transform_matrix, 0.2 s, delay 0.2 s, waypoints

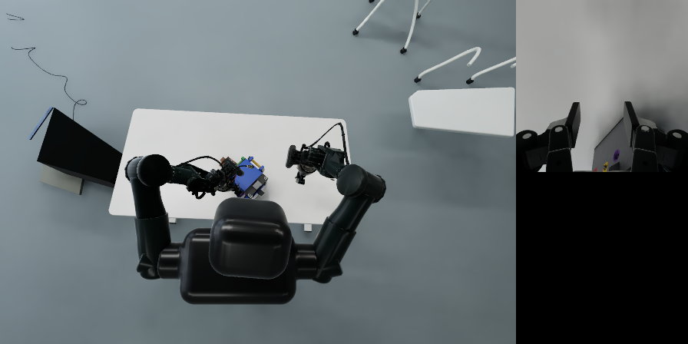R 378 -232 171, 9 10 -99, -98 19 -7, 45. L 319 56 159, 21 -20 -96, -68 -73 0, 25. Camera 10 -45 1283, 31 0 -95, 2 -100 1
right matrix: -0.184 -0.979 0.093 0.378 -0.976 0.193 0.102 -0.232 -0.117 -0.072 -0.990 0.171; gripper: 0.045
left matrix: 0.700 -0.682 0.212 0.319 -0.653 -0.732 -0.196 0.056 0.289 -0.001 -0.957 0.159; gripper: 0.025

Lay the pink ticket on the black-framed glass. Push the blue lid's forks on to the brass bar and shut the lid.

right matrix: -0.177 -0.980 0.087 0.378 -0.978 0.186 0.099 -0.232 -0.113 -0.068 -0.991 0.170; gripper: 0.046
left matrix: 0.700 -0.681 0.216 0.319 -0.651 -0.732 -0.200 0.056 0.294 0.000 -0.956 0.155; gripper: 0.022
